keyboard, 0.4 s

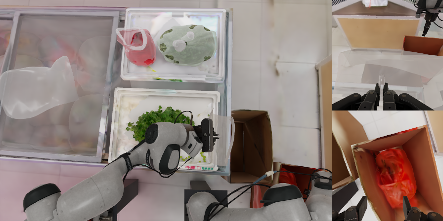R 647 1386 -229, -1 100 0, 92 1 -40, 62. L 129 1074 56, 71 71 1, 0 1 -100, 9. Camera 1403, -8 98 16, 100 8 0

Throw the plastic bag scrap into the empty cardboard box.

L> d111 f17 s13 q2 l6 x9
